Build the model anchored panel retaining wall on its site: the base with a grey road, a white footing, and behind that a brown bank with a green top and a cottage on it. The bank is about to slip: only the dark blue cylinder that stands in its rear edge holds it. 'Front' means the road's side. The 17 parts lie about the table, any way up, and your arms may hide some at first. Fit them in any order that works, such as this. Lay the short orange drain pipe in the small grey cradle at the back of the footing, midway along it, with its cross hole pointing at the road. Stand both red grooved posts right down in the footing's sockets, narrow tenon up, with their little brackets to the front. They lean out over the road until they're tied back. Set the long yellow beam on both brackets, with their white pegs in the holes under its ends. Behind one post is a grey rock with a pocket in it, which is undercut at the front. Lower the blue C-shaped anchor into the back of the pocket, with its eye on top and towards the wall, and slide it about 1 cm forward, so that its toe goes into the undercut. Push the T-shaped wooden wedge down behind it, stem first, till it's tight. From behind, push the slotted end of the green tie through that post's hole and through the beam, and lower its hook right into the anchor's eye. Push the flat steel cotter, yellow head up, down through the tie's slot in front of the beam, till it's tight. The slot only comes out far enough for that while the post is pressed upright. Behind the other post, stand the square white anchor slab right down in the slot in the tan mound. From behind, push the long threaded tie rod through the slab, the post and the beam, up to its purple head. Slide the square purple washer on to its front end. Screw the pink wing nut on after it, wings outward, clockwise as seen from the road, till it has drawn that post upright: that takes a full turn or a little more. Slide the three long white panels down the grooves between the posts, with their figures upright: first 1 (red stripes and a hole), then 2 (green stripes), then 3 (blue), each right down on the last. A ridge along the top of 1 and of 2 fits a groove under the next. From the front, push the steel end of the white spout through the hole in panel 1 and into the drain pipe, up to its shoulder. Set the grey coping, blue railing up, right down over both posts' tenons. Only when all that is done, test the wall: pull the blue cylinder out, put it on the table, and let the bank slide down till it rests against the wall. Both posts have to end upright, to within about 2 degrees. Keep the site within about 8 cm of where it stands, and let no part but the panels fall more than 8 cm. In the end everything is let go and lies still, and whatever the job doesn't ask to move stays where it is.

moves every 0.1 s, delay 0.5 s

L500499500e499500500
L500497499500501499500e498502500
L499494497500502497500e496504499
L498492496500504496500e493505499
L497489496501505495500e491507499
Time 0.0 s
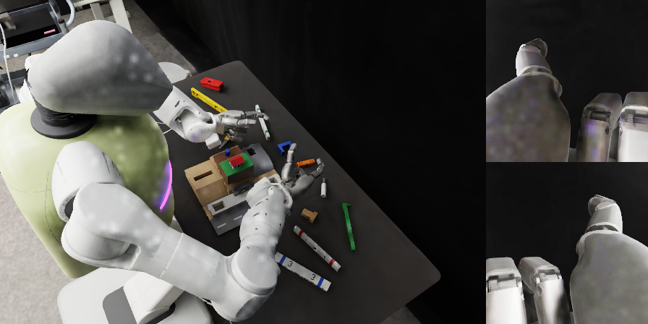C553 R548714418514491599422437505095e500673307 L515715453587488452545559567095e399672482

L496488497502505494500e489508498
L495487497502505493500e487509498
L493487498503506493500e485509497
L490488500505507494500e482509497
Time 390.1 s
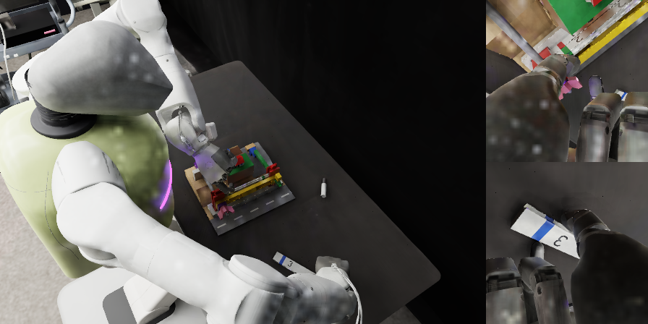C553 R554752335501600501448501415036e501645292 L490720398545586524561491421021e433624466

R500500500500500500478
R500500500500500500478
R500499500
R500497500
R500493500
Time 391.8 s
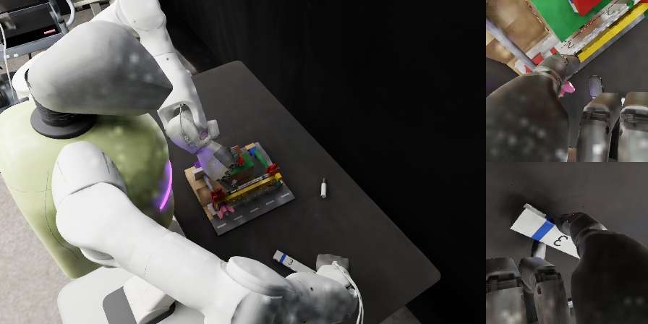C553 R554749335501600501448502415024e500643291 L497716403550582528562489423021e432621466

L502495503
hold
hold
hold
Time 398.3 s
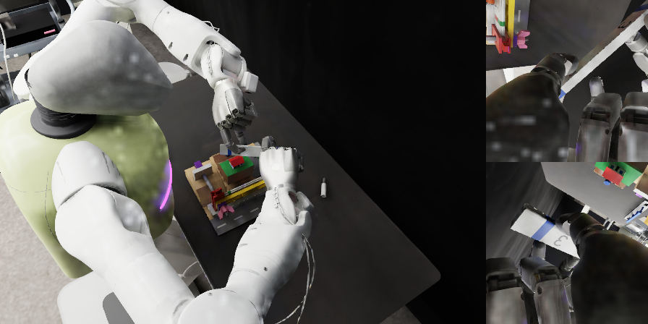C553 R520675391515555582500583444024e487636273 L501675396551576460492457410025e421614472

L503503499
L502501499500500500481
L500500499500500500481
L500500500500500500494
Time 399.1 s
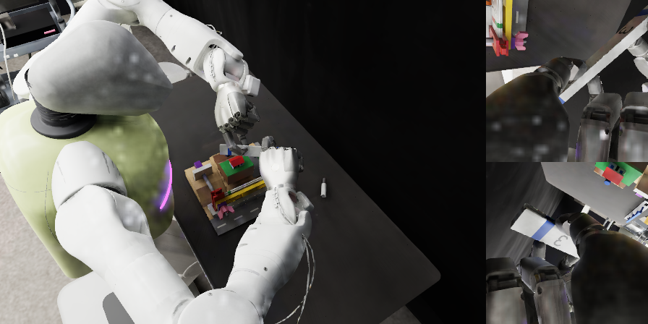C553 R520675391515555582500583445024e487636273 L502676395551576459492457410008e423615472

hold
hold
R500500499500500500514
R500500499500500500508
R500500500500500500507
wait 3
R502500499500500500515
R503500499500500500515
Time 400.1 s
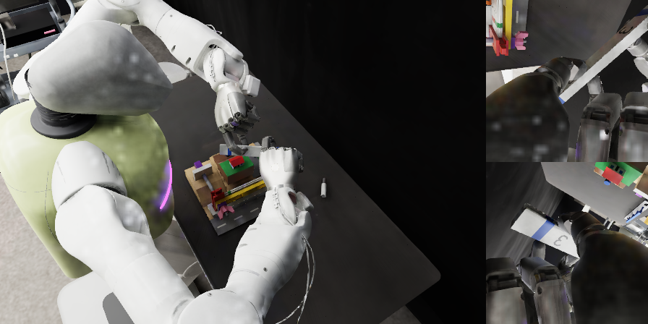C553 R520675391515555582500583445028e487636273 L502676395550576459492457410008e423615472

R501495492500500500508
R498490486
R497488484
R497488484
R499493490
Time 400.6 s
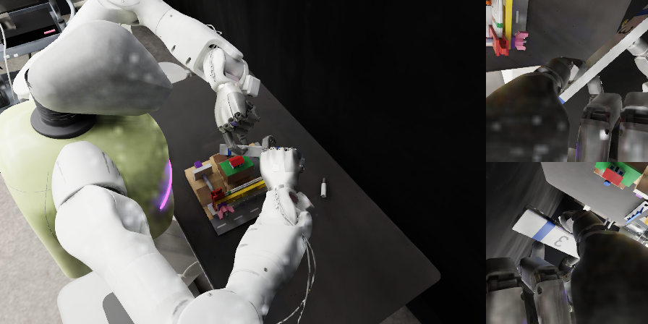C553 R521675391516555582500583444037e486637273 L502676395550576459492457410008e423615472

R500498497
hold
hold
L500502500e501501500
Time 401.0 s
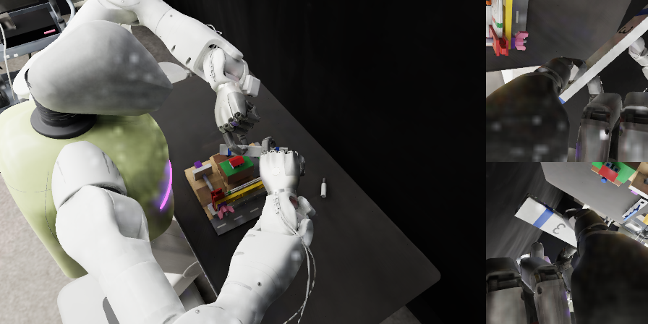C553 R520672385515555582500583444041e482639268 L502676395550576459492457410008e423615472

L501507499502498502494e502502500
L502515499504495504494e504505499
L502522499506493505494e506507499
L502527499507491505494e507508499
L501530499508490506494e508510498
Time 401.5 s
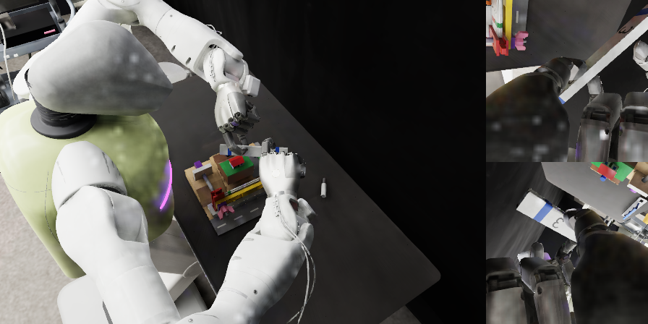C553 R520671384515555582500583444041e479640267 L502677395551576459492457410008e423615472

L500533500510489507494e509512498
L499535502511489506494e510513498
L498535503512488505494e509514497
L497533504513487505494e509514497
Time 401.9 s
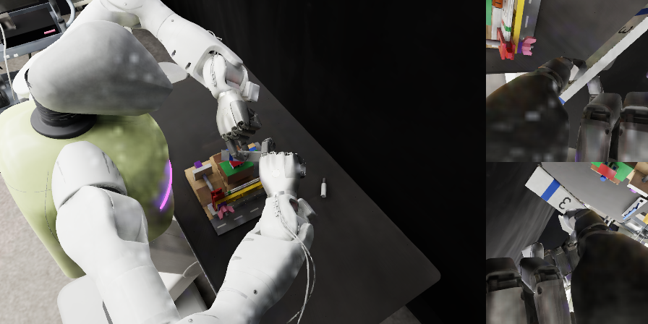C553 R520670383516555582500583444041e479640266 L503684395549581469503463407008e425618471

L496531506513488504494e509515497
L495528507513489503494e508515497
L494524507512489502494e507514497
L494520507511490501494e507513497
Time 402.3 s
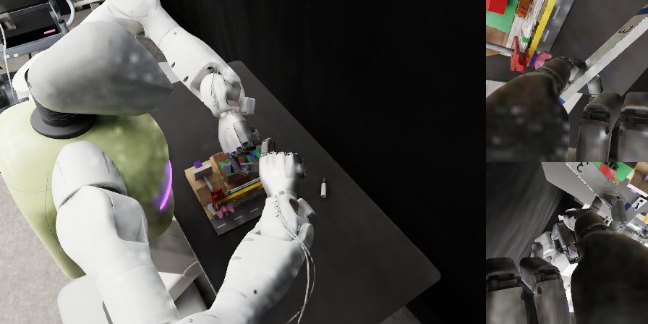C553 R520670383515555582500583444041e479640266 L503698396545589491521480404008e429622470

L494517507511491500494e506512497
L494513506510493500494e505511497
L495509505508495500494e504509498
L496506504505496499494e502506499
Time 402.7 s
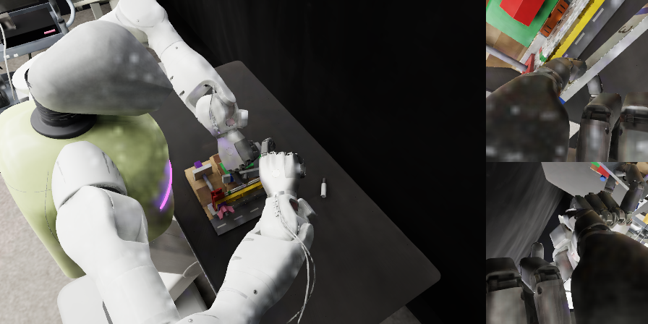C553 R520670383515555582500583444041e479640266 L502711399540590517539500408008e432629469

L498504502503497499494e501504499
L499502501e501502499
hold
hold
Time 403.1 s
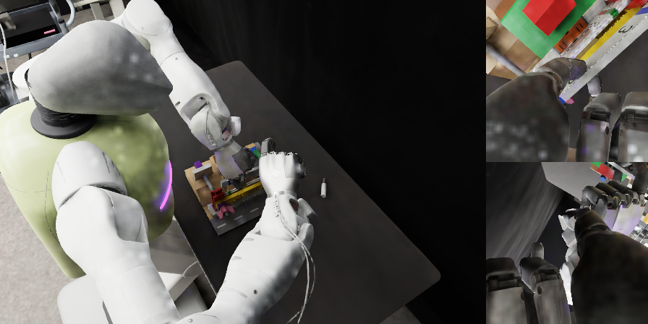C553 R520670383515555582500583444041e479640266 L499718402536586535550514415008e435633468

hold
hold
L500501500499500501494
L500503500
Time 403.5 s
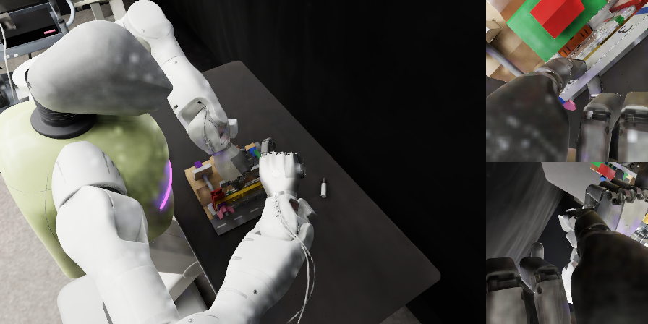C553 R520670383515555582500583444041e479640266 L499719403536584540553517417008e435635467

L500504500499501500494e503487494
L500504500e505482491
hold
L500502499
L500503499
L500504500e504489491
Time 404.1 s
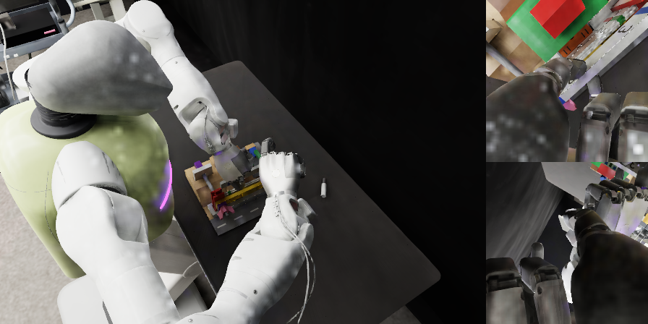C553 R520670383515555582500583444041e479640266 L499720403535585539553516417008e435635467

L501504500e505486490
L501503499
L500502499
L500502501
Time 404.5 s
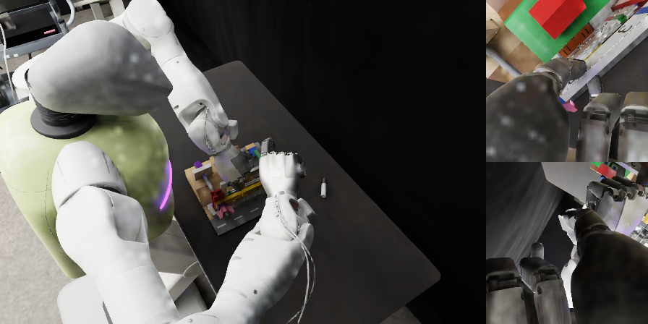C553 R520670383515555582500583444041e479640266 L499721403536585539552516416008e437630465

L499502502e501492495
L500502500e503491493
L501501498
L501501498
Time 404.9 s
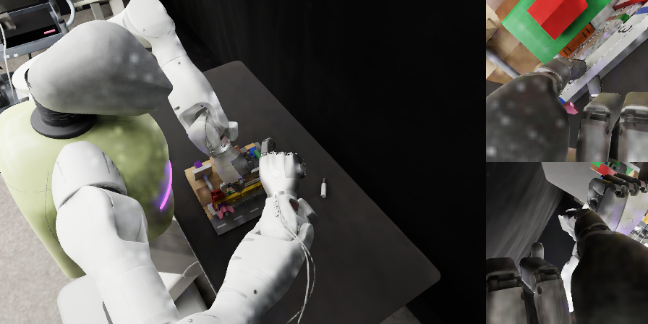C553 R520670383515555582500583444041e479640266 L499722403536585539552516416008e438627462

L501501497
L500501499
L500501501
L499501502
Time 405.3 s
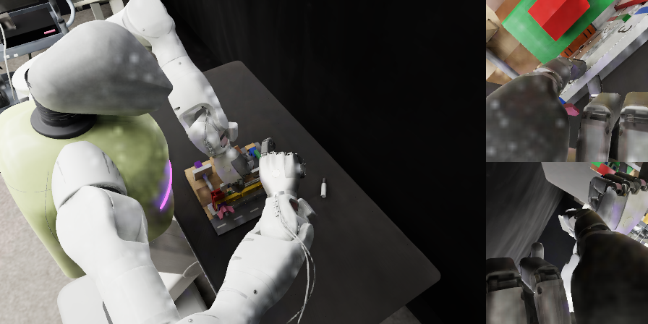C553 R520670383515555582500583444041e479640266 L499723403536585539552516416008e439626461

L499502502
L500502501e501496496
L500502499e502496495
L500501498
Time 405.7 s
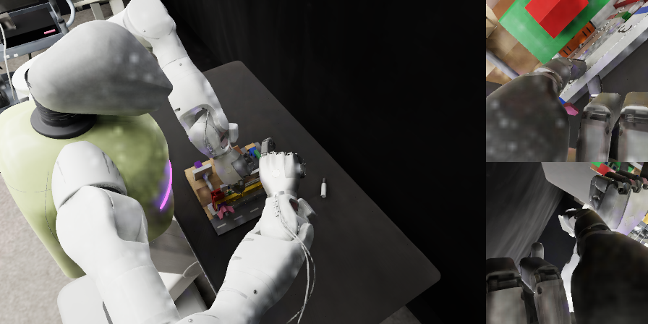C553 R520670383515555582500583444041e479640266 L499724403536585539552516416008e439626460

L501501498
L500502500
L499502501
L500502500
